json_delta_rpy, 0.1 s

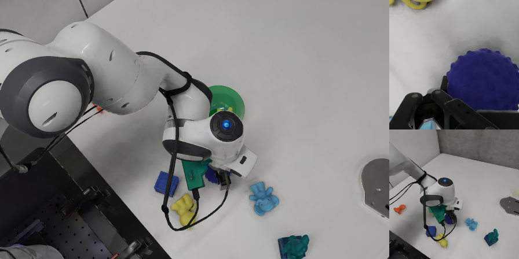R 515 -95 36, -1 -1 -100, 51 86 -1, 81. Camera 280 -245 1082, 24 26 -94, 72 -69 0

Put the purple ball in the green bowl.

{"arm": {"position": {"x": -1.5, "y": 1.2, "z": 2.4}, "grip": 0.46}}
